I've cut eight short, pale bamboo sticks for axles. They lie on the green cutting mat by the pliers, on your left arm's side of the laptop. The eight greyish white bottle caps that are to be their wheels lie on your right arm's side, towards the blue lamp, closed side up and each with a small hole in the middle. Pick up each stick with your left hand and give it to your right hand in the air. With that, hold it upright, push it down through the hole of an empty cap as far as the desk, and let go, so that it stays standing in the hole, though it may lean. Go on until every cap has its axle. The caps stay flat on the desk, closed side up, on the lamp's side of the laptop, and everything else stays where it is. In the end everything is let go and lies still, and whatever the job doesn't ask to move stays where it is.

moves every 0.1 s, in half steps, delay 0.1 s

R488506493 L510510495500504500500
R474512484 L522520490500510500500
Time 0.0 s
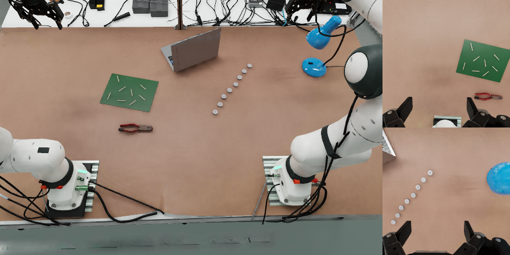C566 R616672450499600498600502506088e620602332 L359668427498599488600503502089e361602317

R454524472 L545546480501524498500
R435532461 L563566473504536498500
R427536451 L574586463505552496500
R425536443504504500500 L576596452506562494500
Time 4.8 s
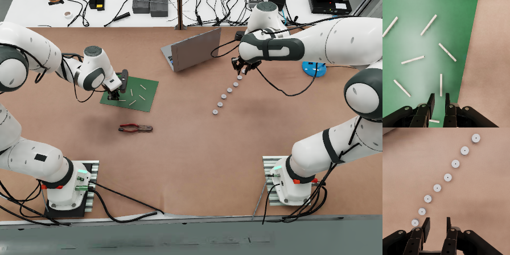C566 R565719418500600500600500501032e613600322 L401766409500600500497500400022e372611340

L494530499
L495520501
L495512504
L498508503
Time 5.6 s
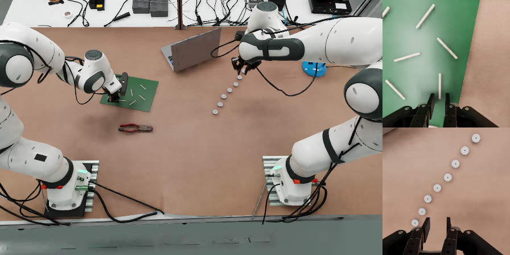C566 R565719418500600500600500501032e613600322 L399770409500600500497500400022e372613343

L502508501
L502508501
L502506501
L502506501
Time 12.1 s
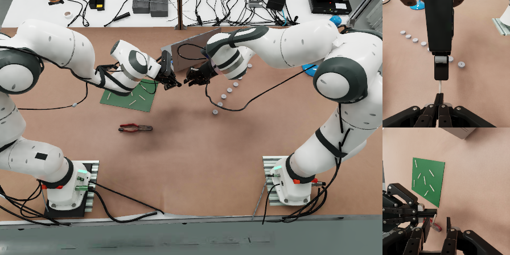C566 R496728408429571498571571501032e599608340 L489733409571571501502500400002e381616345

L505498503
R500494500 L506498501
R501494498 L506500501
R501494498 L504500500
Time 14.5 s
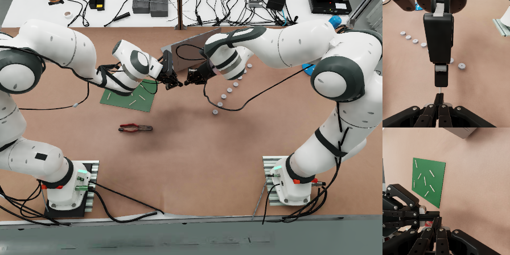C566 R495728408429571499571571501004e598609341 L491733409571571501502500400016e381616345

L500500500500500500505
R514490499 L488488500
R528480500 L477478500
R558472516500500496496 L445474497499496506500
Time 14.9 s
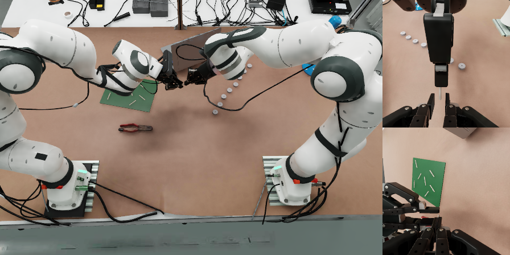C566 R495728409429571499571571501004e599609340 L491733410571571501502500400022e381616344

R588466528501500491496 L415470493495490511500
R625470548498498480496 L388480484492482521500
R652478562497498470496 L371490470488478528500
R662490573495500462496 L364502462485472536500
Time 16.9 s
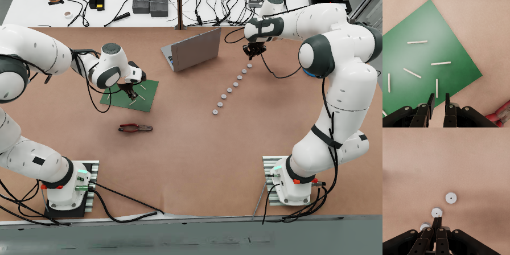C566 R590751468498600500600502501004e607624365 L422758404501600501568500427022e376609334

R527550533 L463554487
R519534523 L475536492
R515522518 L481526493
R514514516 L483514494
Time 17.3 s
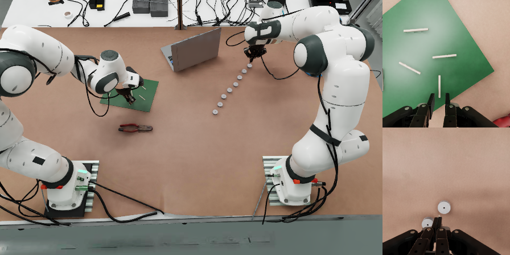C566 R591757470498600499600502502004e608628370 L419765403501600500568500427022e377611338

R515508514 L483508494
R516508512 L484506495
R514508511 L484506495
R514510511 L484506495
R514510511 L483508494
R514510511 L483508494
R514510511 L483508494
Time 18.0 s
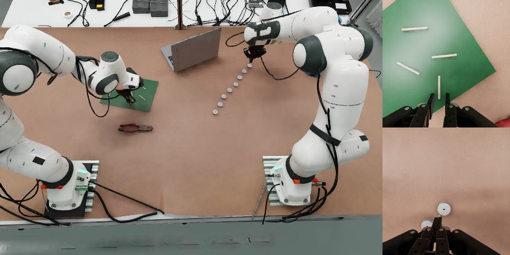C566 R591758470498600500600502502004e607629370 L419766403501600500568500427022e377612339

R514510511 L484508495
R514510511 L484508495
R511510509 L487508494
R506506506 L490506494
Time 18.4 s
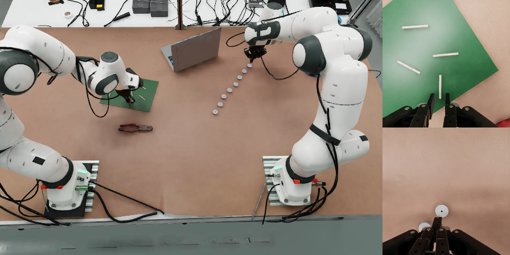C566 R593759472499600499600501502004e608630371 L417767402500600500569500427022e377612340

R501504503 L493504496
R500502500 L497502498
R500502500 L498502499
L498502499
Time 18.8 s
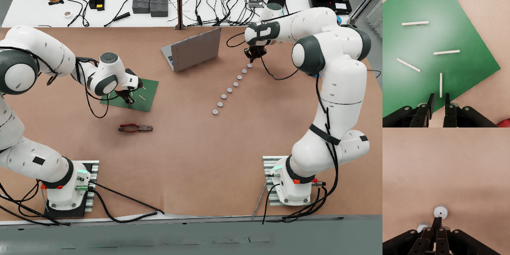C566 R593760472499600499600501502004e608631372 L417768402500600500569500427022e377612340

R502502501 L498504499
L498504499
R502502501
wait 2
R502502501 L498500499
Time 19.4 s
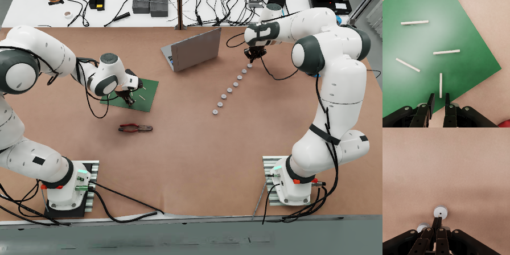C566 R593760472499600499600501503004e608631372 L417768402500600500569500427022e377612341

hold
hold
hold
hold
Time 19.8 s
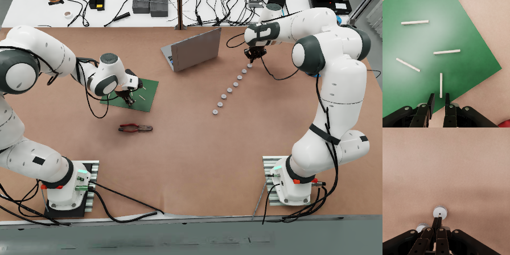C566 R593760472500600499600500503004e608631372 L417768402500600500569500427022e377612341

hold
L501502498
R500502500 L501504498
R501502498 L501506498
R501504498 L503508499
L502508501
R499504497 L502508501
L502506501
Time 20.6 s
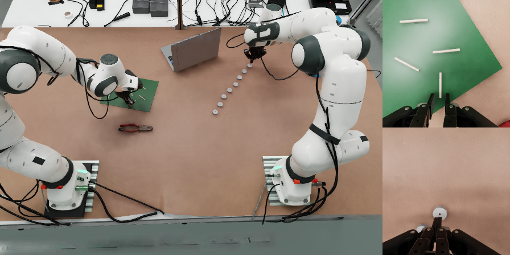C566 R593761472500600499600500502004e608631372 L417769402500600500569500427022e377613341

R498502499 L502504501
R501502498 L502504501
R501502498 L503504502
R501504498 L503504502
R501504498 L503506502
R501504498 L503506502
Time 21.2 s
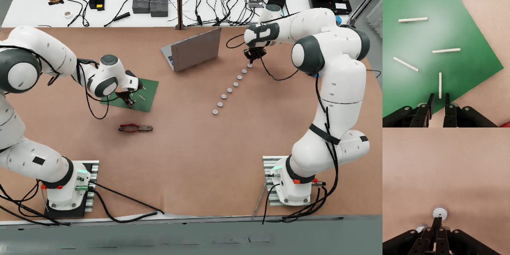C566 R593762472500600499600500502004e608631373 L417770402500600500569500427022e378613342

R501504498 L503504502
L503504502
R500502500 L503502502
R500502500 L502502504
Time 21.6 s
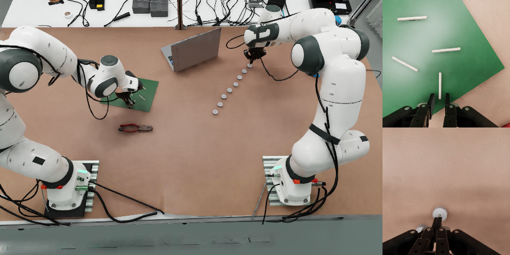C566 R593762472500600499600500502004e608632373 L417771401500600500569500427022e378613342

R500504500 L502500504
L502500504
R500504500 L502500504
L502500504
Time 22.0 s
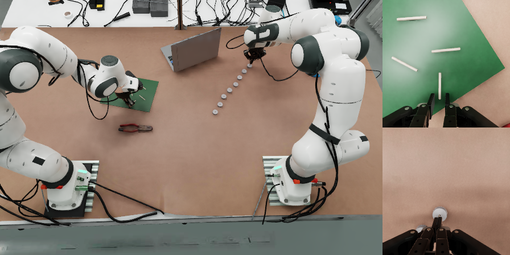C566 R593763472500600499600500502004e608632373 L417771402500600500569500427022e378614342

R500504500
R500506500
R500508500
R500510500
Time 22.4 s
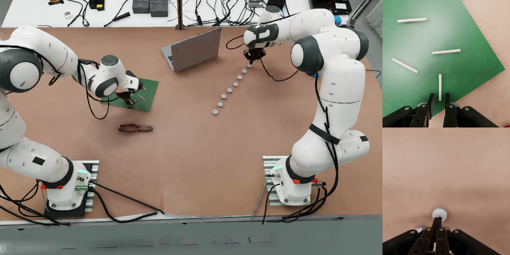C566 R593764472500600499600500502004e608632373 L417771402500600500569500427022e378614343

R500512500
R500510500
R500508500
R497506501
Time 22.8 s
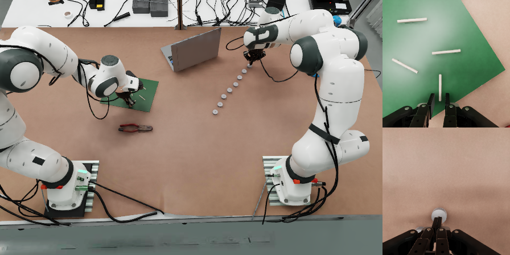C566 R594765472500600499600500502004e608633374 L417771402500600500569500427022e378614343

R497506501
R497504501
R499504502
R499506502
R499506502
R499506502
R499506502
R499506502
R499506502
R499506502
R500506500
R498506499
R499506497
R499506497
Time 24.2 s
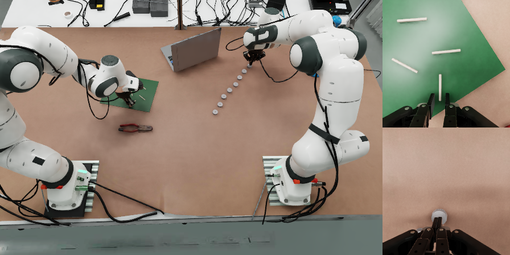C566 R593766472500600500600500502004e608633374 L417771402500600500569500427022e378614343

R499502497
R499498497
R499498497500500500528 L500498500500500500479
R499498497500500500528 L500498500500500500479
R499498497500500500528 L500500500500500500481
R500494500500500500515
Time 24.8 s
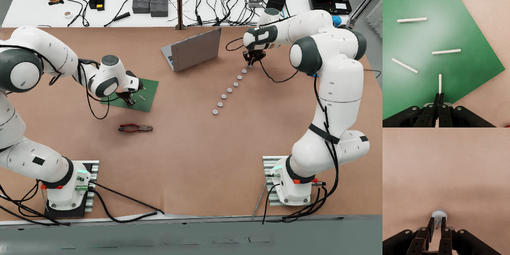C566 R593767472500600499600500502031e608634374 L417771402500600500569500427002e378614343

R500488500
R499486502
R500486500
R499490497
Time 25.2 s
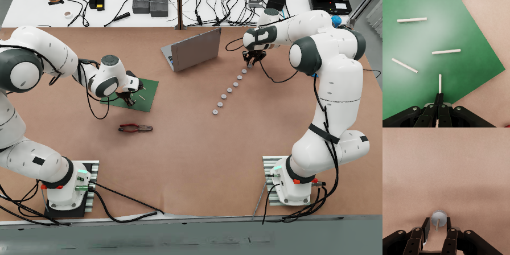C566 R593766473500600500600500502032e608634374 L417771402500600500569500427002e378614343

R501492494
R500492493
R501494491
R501496491
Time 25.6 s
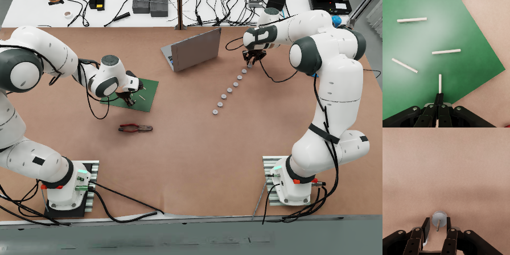C566 R593766473500600500600500502032e608634374 L417771402500600500569500427002e378614343

R501482491 L500484500
R502468492 L500468500
R498434492 L513440501501502498498
R496408488 L526414499
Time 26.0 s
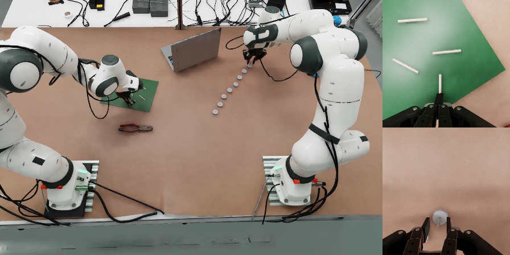C566 R593760473499600499600501502032e608630372 L418769403499600500568500427002e378612340

R463386464500500504500 L549402500505510489498
R431376437501500510500 L567402498505516480498
R396388406500500523500 L575414499508524472498
R371402384499500537500 L575428499510530468498
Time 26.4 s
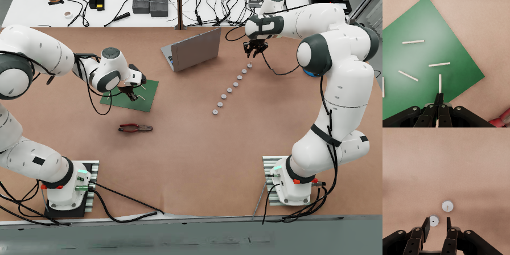C566 R585744469495600500600505502032e609623365 L427757404506600503565498424002e377609335

R361422371498502550500 L576442502512534465498
R362434369500500558500 L580448507517536461498
R368446375502498562500 L582454508519538460498
R371452382504500563500 L581456509520540459498
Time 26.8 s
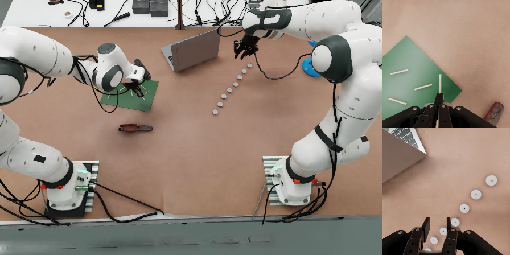C566 R561732451467594497594533501032e610612352 L442749404526597505550491414002e376608331

R371460384506500560500 L583460510522540460498
R371464389505502557500 L585462514523540458498
R369470392505502550500 L590464522523538458498
R368472394506504544500 L594470527520538459498
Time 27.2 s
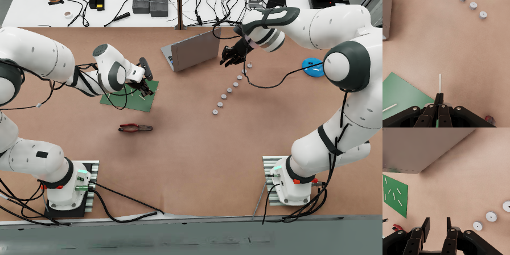C566 R538725433439579496579561501032e610607343 L455742403546588506528491405002e375608332

R365480399506504529500 L598476531519534460498
R364486401507504516500 L601480533517532461498
R371496412507504504500 L605482531515528464498
R378502424507504500500 L605482531512524465498
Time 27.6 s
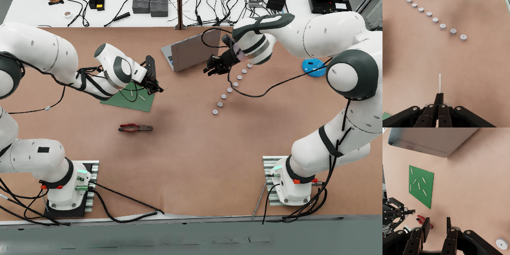C566 R513722415429571496571571502032e607605338 L471737405563578502507497400002e373611340

R400510444505504499500 L602482529509516473498
R421518464503506499500 L595482529507510481498
R446526486502508501500 L575486527506502487498
R460532501499508502500 L559490522507500492498
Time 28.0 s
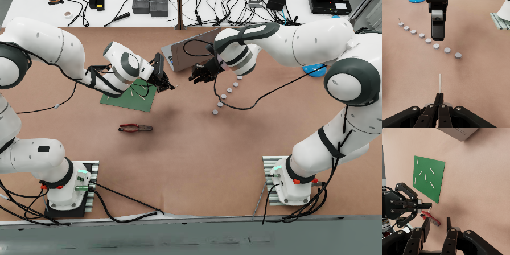C566 R501723406430571497571570504032e603606336 L484734407570571499501498400002e374616347

R469532512499508502500 L538496518507500497498
R474526519501506503500 L523502516
R478520521501506503500 L510504518
R479514523502506504500 L506506518
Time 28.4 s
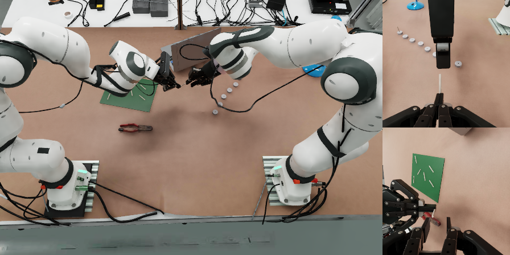C566 R499725405430571496571570502032e602606338 L488733407571571499499499400002e375617349

R480512521503506502500 L504506516
R483510520503506502500 L504506516
R482512517503506502500 L505506515
R482512517503506502500 L505506515
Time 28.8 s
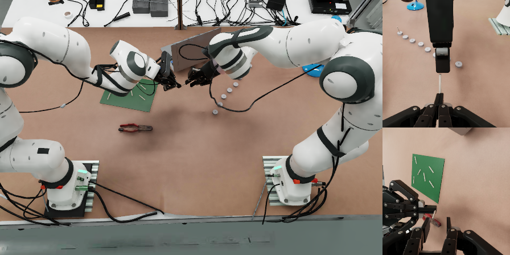C566 R499726406430571496571570502032e602607339 L489733408571571499499499400002e375617349

R484512518503506502500 L503506514
R484512518503506502500 L503506514
R483514520503504502500 L503506514
R483514520503504502500 L504506516
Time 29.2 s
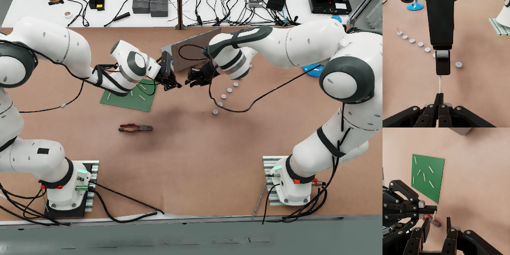C566 R498726406430571497571570502032e602607339 L489733408571571499500499400002e376617349

R483514516 L506506513
R486512515 L505504510
R489510514 L505502508
R490508513 L504502505
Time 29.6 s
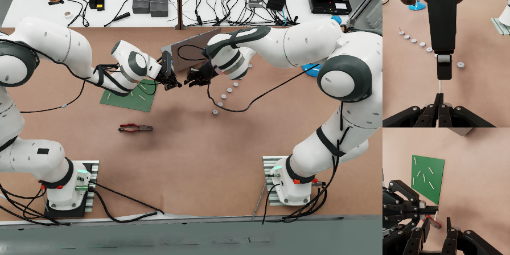C566 R497727407430571497571570501032e601608340 L490733409571571500500500400002e376618350

R490508513 L504500505
R491508511 L502500504
R493508508 L502500504
R497506505 L501500505
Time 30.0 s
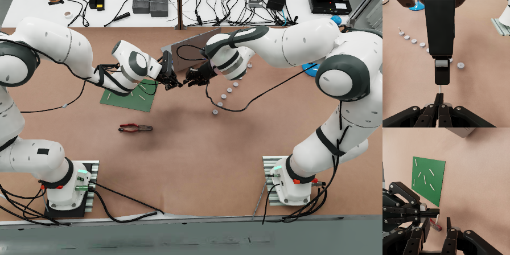C566 R496728408430571499571570502032e600609341 L490733409571571500500500400002e376618350

R498504503 L501502505
L502502504
L503502502
hold
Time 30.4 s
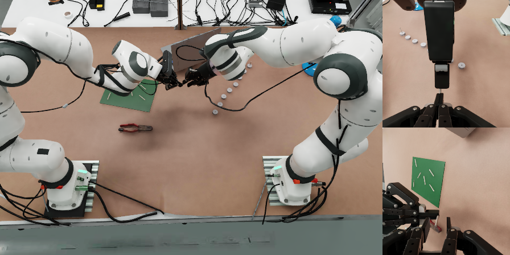C566 R495729408429571498571571502032e600609342 L491733409571571501501500400002e376618350

hold
hold
hold
hold
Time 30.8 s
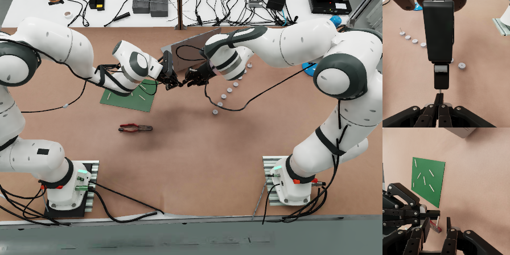C566 R495729408430571499571570502032e600609342 L491734410571571501501500400002e376619350

hold
R501498498499500502468
R501498498499500502468
R501498498500500500470
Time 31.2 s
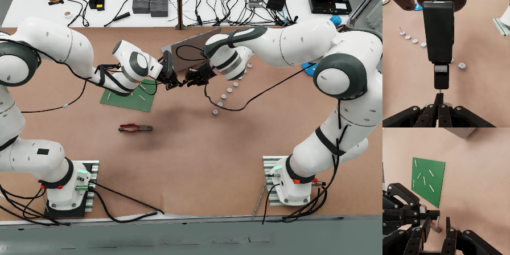C566 R495729408429571499571571501013e600609342 L491733410571571501501500400002e376619350

R501498498500500500486
hold
hold
L500498500500500500519
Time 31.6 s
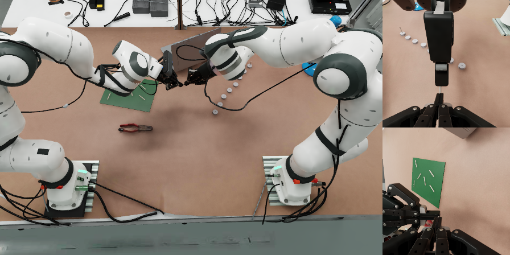C566 R495729408429571499571571501003e600609342 L491733410571571501501500400003e376619350

L500498500500500500519
L500498500500500500519
L498498499500500500505
R513488498 L488488500
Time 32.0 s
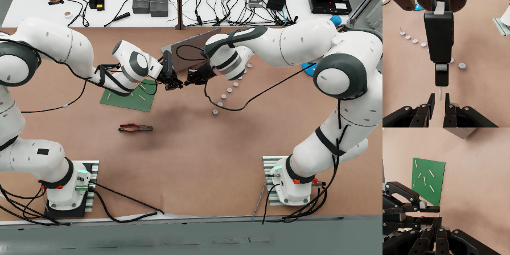C566 R495729408429571499571571501003e600609342 L491733410571571501501500400022e376619350

R524476498 L477478500
R555470513499500495496 L445474502502506508500
R589468523499500490496 L415470502505514515500
R630480544497500475496 L391482499508524526500
